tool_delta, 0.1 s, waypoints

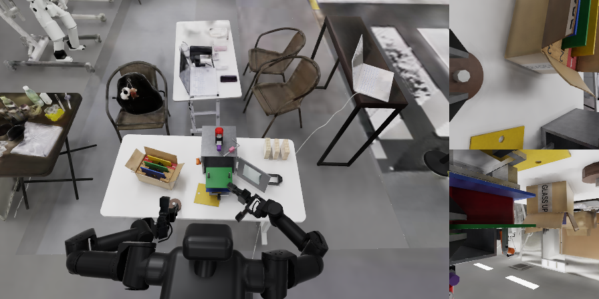R 59 1238 580, -78 0 63, 0 -100 0, 15. L -263 1304 489, 5 65 76, 100 0 -6, 40. Camera 1380, 2 83 56, 100 -2 0

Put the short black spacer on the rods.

R511499470500500500501 L499501500500499500500
